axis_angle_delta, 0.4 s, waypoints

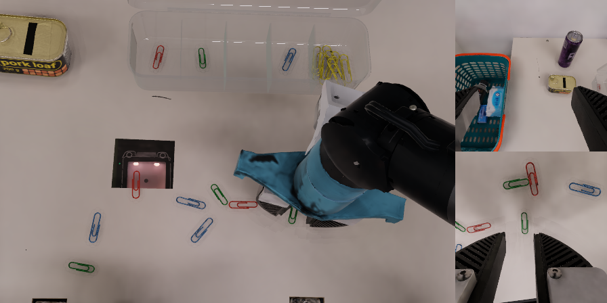R 174 -136 42, 3 7 -100, -26 -96 -8, 27. L 213 290 338, 80 0 -60, 1 -100 2, 94. Camera 7 -11 699, 34 -7 -94, -1 -100 7

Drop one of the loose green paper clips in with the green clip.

right position: 0.7 -0.2 -3.8; rotation: -0.58 0.41 -0.70 0.9; gripper: 2.8
left position: 0.0 0.0 0.0; rotation: -0.86 -0.44 -0.27 0.1
